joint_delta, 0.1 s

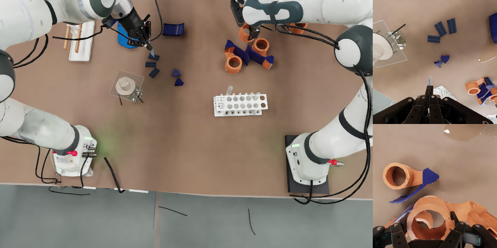R joints 23 21 5 -115 -2 135 -78, 535 -251 125, -1 -1 -100, 96 28 -1, 78. L joints -19 -4 -13 -132 -35 121 -70, 366 183 251, -26 -40 -88, 86 -50 -3, 0. Camera -185 8 1154, 25 1 -97, 3 -100 -1

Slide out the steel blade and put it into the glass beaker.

R487508490507507504493461 L505483507482502473540499
